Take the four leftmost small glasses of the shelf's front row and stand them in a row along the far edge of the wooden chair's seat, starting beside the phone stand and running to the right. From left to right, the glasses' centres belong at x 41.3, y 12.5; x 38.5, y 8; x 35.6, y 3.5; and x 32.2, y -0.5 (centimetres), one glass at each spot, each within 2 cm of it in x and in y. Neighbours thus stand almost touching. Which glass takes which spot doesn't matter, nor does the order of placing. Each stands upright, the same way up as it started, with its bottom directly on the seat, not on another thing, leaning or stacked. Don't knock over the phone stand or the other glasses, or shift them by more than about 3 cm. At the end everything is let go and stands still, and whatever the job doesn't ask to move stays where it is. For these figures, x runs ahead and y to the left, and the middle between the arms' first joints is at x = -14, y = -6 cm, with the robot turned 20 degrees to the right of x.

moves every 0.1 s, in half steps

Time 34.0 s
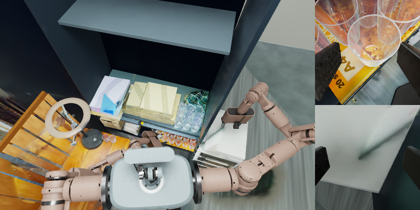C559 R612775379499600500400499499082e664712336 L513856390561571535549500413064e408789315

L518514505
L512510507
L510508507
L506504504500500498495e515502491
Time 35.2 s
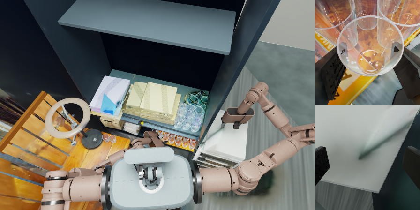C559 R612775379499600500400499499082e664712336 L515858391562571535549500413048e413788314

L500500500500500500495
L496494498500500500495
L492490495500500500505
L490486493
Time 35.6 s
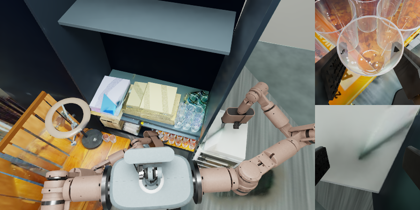C559 R612775379499600500400499499082e664712336 L515856391562570535549500413048e412789313

L485486491
L483484491500494500500
L483486491500488500500
L485488489500480500500
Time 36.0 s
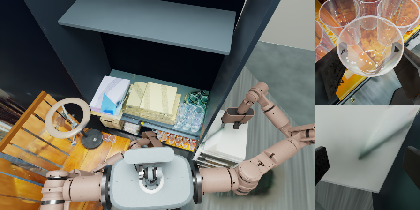C559 R612775379499600500400499499082e664712336 L511853389559571539555500416048e411791307

L483488489500472500500
L485486487500470500500
L487486485500468500500
L487488485498470500500
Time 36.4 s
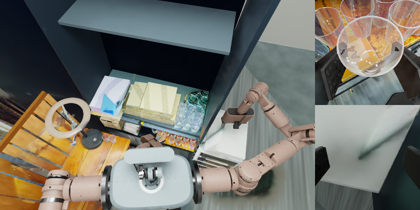C559 R612775379499600500400499499082e664712336 L507850387549571551572500431048e418794293

L485488487500472500500e521502457
L485486487500480500500e497504480
L485486489502490502500
L490492493500494500500
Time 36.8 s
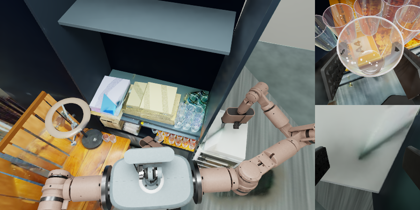C559 R612775379499600500400499499082e664712336 L504847385542570557581500441048e421794287

L498498496
hold
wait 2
L486502505500494500500e498500494
L447510515498478498500e497502482
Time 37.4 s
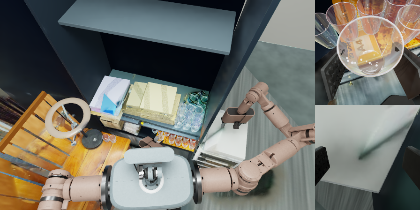C559 R612775379499600500400499499082e664712336 L502847386540570559584499445048e421794285

L396520521494460498500e492504465
L352528522494448500500e491504455
L319530516496438502500e490502445
L297530503498434504500e490500439
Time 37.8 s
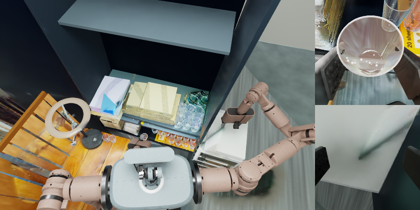C559 R612775379499600500400499499082e664712336 L469852391514572568599496484048e419795275

L296522489500436504500e490498441
L317514478504444504500e489496447
L351506474504456506500e491496457
L409504480502474506500e496498474
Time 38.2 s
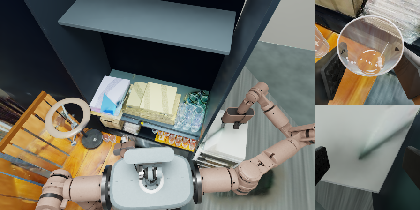C559 R612775379499600500400499499082e664712336 L435854387486571569598499521048e417794266

L464500492502490502500e499498490
L492500497
hold
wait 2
L492504503500496500500
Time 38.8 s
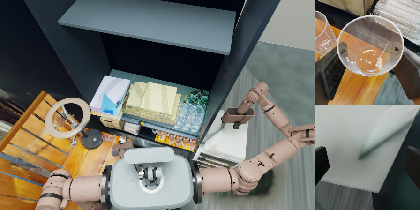C559 R612775379499600500400499499082e664712336 L432855386484571569597499524048e417794265

L482508507500492500500
L477510509500482500500e488508533
L477510509500474500500e493508546
L479506511500472504500
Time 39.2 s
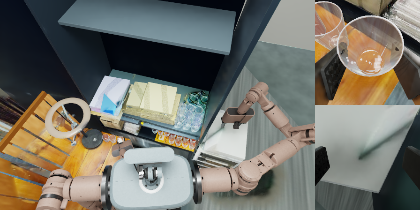C559 R612775379499600500400499499082e664712336 L426858387473571565592499539048e417795271

L483506509500468502500
L489508509500468500500e520496555
L490510507500468500500e508498565
L489508509500478502500
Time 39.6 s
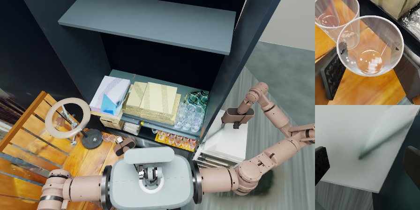C559 R612775379499600500400499499082e664712336 L424860388459571557581499559048e421794281

L491510507500488502500
L496510506e478504531
L498508502e464508528
L496504504
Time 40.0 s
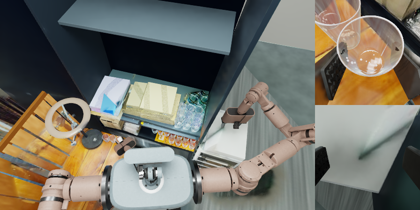C559 R612775379499600500400499499082e664712336 L423862389456571556578499562048e419794286

L498504504
L500504500500500500517e481502515
L500502500500500500517e481504513
L496500502500500502507
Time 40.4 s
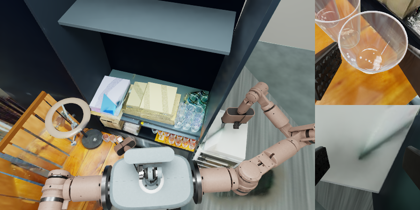C559 R612775379499600500400499499082e664712336 L423863388456571555578499562064e416795288

hold
hold
hold
L504494496
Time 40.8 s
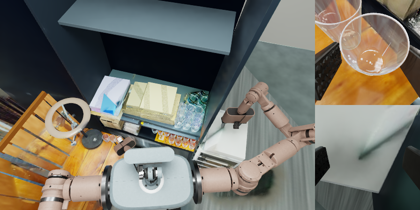C559 R612775379499600500400499499082e664712336 L423862389456571555578500562064e416795288

L507488492
L509484489e482504507
L511484485e475504510
L511482487500506500500
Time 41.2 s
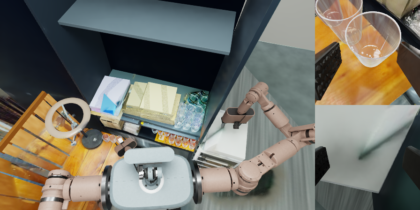C559 R612775379499600500400499499082e664712336 L425859386456571556578499562064e414795288

L511480487500508500500
L507484482500516500500
L505484480500526500500e440510470
L499486478500532500500e424510463
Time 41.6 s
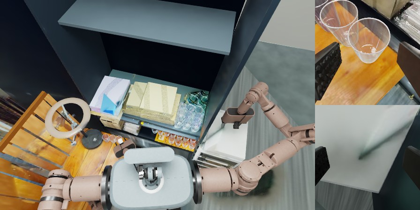C559 R612775379499600500400499499082e664712336 L427855384463570561585499553064e408797285

L497486478500534500500
L493486478500532500500
L493486478500530500500
L493484480500522500500e467496448
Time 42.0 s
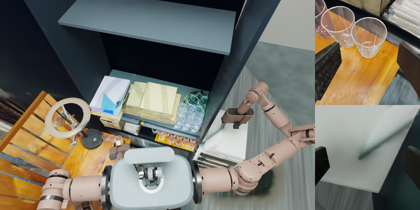C559 R612775379499600500400499499082e664712336 L426851379480570568596500528064e392797277

L495486478500516500500e488496445
L499494484
L500500494
hold
